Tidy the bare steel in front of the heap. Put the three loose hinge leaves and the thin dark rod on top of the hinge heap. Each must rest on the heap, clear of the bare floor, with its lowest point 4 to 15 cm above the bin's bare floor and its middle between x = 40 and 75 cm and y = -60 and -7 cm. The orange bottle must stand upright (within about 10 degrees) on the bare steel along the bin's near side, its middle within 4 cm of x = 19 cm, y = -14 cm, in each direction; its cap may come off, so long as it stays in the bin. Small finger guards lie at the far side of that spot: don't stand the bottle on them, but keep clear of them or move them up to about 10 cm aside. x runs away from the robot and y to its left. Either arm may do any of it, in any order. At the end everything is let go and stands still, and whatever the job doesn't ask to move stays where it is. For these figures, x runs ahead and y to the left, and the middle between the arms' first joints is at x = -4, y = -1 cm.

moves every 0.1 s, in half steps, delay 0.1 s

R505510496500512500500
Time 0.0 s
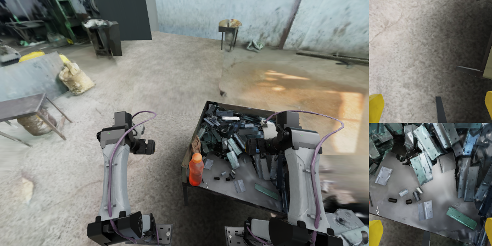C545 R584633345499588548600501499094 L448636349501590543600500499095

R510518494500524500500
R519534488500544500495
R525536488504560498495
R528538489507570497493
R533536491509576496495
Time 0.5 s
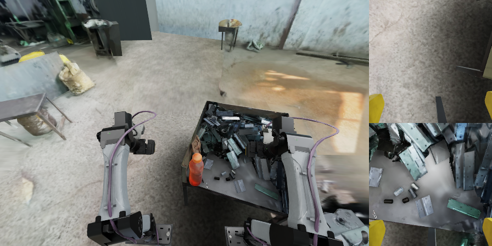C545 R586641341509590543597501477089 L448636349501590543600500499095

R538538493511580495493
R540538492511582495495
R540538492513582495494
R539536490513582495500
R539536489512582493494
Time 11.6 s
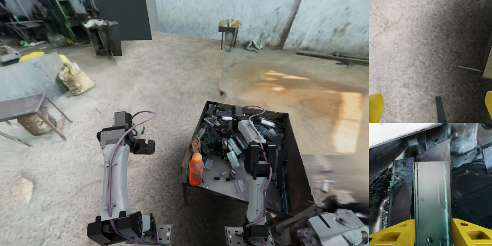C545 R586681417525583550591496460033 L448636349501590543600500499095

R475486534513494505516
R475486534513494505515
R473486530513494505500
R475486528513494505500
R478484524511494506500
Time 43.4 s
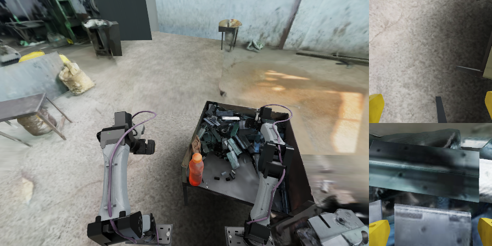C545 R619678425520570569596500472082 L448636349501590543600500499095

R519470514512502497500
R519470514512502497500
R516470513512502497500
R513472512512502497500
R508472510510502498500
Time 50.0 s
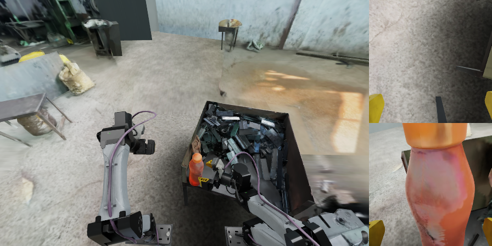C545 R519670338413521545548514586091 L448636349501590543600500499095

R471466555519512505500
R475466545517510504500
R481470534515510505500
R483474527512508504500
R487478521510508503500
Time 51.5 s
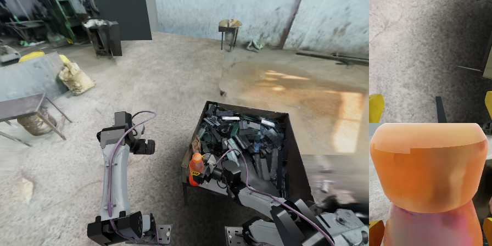C545 R512666345415515551553507585091 L448636349501590543600500499095

hold
hold
R499500498500500500460
R499500498500500500460
R500500500500500500460
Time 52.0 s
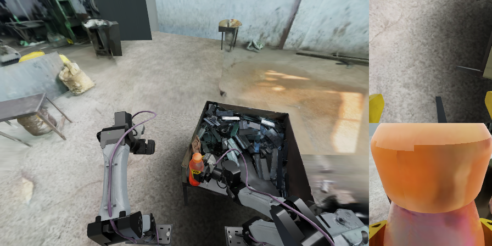C545 R512666345416515551553507585074 L448636349501590543600500499095

R502502499500500500460
R502500499500500500460
R502502499500500500460
R506488498
R510474498
R519452494
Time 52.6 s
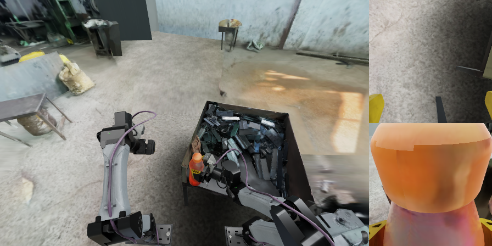C545 R512666345416516551553507585073 L448636349501590543600500499095

R527428491
R556414488
R578412479508500503490
R597444467504500500490
R599474457502496499490
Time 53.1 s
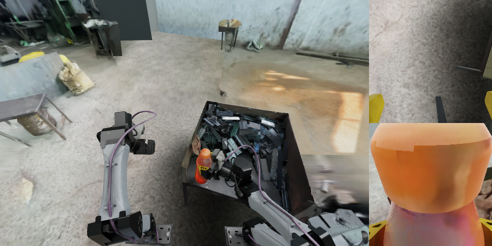C545 R526654344419514557559508581073 L448636349501590543600500499095

R599494451499492498490
R597504447497490499490
R577514445498486501490
R557516444501482502490
R532518450503478501490
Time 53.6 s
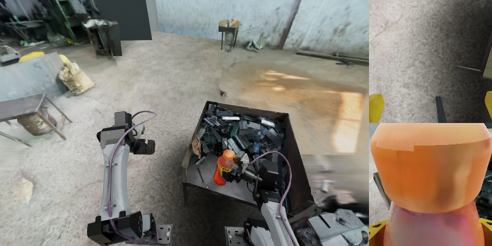C545 R550656340425517564566509574073 L448636349501590543600500499095

R517518456505478502490
R505510465508478503490
R501504471510482503490
R495492476510484504490
R490480480512486504490
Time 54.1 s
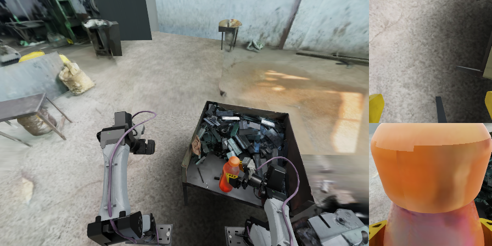C545 R554662336423519561563510577073 L448636349501590543600500499095

R489474483510486504490
R489474485509488505490
R489474485507488506490
R490476487507490508490
R491478489507490506490
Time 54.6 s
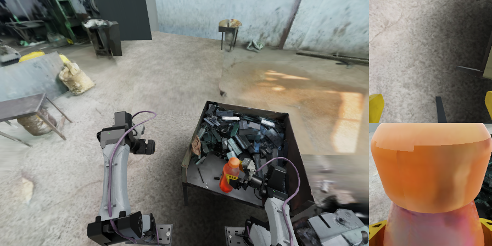C545 R553661335421518559561508579073 L448636349501590543600500499095

R494484490505494507490
R495490493503496503490
R498494496
hold
hold
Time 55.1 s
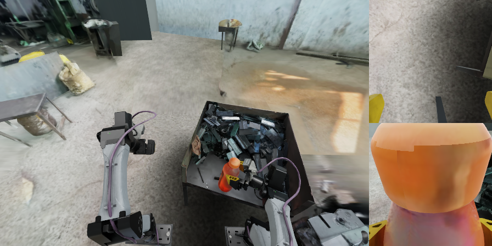C545 R552659334419514557558507581073 L448636349501590543600500499095

hold
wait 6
R501514502
R501524502
R501532502
R500540500
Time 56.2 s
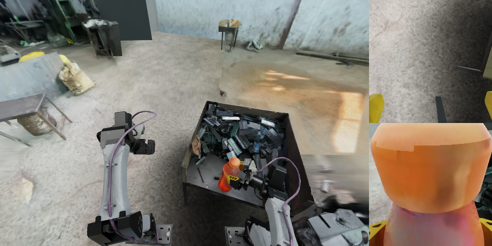C545 R553660334419514557558508581073 L448636349501590543600500499095

R499538498
R499534498
R499526498
R499524498
R499520498
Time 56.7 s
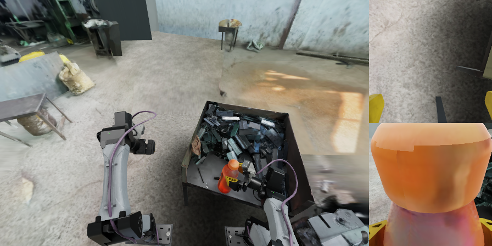C545 R553664334419514557558508581073 L448636349501590543600500499095

R499518498
R499518498
R499516498
R499514498
R500506500
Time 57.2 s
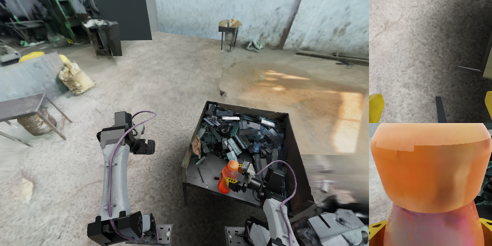C545 R552666334419514557558508581073 L448636349501590543600500499095

hold
hold
hold
hold
hold
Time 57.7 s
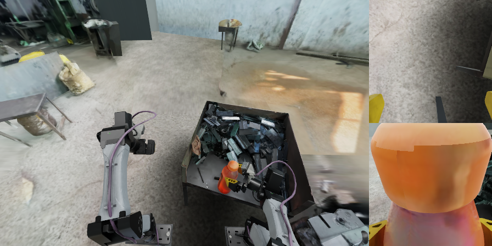C545 R553666334419514557558507581073 L448636349501590543600500499095

hold
R499500498498500501523
R499500498498500501523
R499500498498500501520
hold
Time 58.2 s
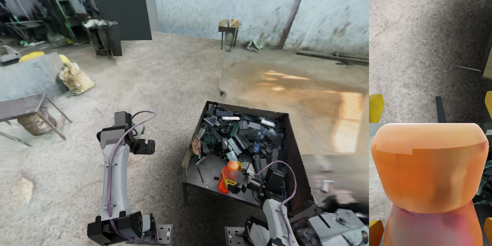C545 R553666334419514557558506581094 L448636349501590543600500499095

hold
hold
hold
hold
hold
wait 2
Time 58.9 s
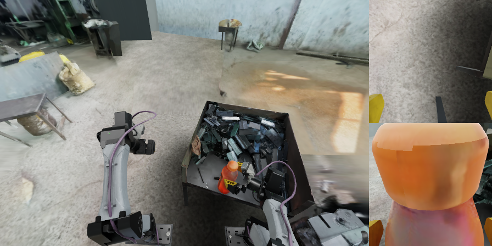C545 R552666334419515557558508581094 L448636349501590543600500499095

hold
hold
R504492500
R506486500
R513470495502504499500
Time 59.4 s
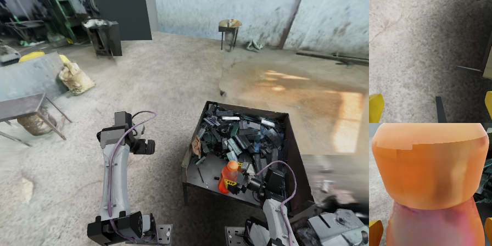C545 R553665334419515557559508581094 L448636349501590543600500499095

R516462491502506499500
R519440488499510498500
R520422490497512497500
R517402489491516495500
R513394488486520493500
